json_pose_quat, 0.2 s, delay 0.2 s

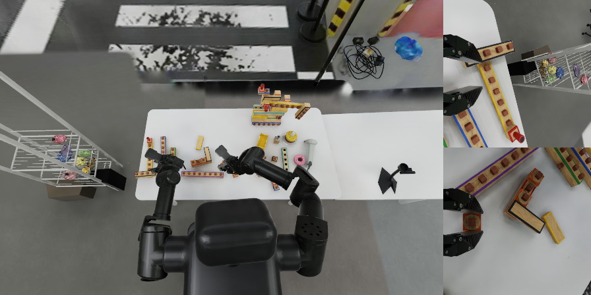R 444 19 60, 32 32 -89, 71 -71 0, 30. L 437 420 79, 17 64 -75, 95 -30 -4, 42. Camera 47 22 1337, 37 0 -93, -2 -100 -1
{"right": {"position": [0.444, 0.019, 0.060], "rotation": [0.091, -0.898, -0.372, -0.218], "gripper": 0.030}, "left": {"position": [0.437, 0.420, 0.079], "rotation": [0.226, -0.758, -0.548, -0.273], "gripper": 0.042}}

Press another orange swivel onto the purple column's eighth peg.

{"right": {"position": [0.421, 0.024, 0.071], "rotation": [0.121, -0.832, -0.502, -0.202], "gripper": 0.000}, "left": {"position": [0.463, 0.412, 0.085], "rotation": [0.180, -0.836, -0.441, -0.273], "gripper": 0.043}}
